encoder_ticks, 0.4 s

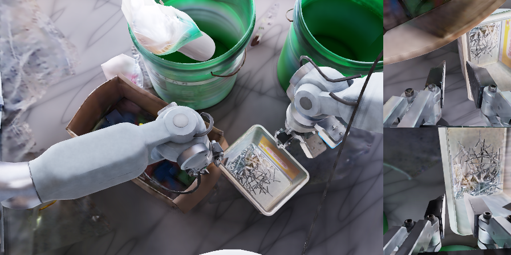R joints 14 27 -90 98 -80 46 -16, 342 -322 156, -3 6 -100, -42 91 7, 24. L joints 8 -75 61 -93 -152 -7 -69, 313 -127 196, -5 -23 -97, 30 -93 21, 25. Camera 103 -26 1188, 31 -7 -95, -24 -97 0
2207,2353,1024,3162,1134,2574,1867,24,2137,1195,2743,989,321,1964,1262,25

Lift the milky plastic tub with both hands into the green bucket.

2265,2369,945,3163,1156,2542,1874,25,2203,1154,2719,1017,357,1924,1269,25
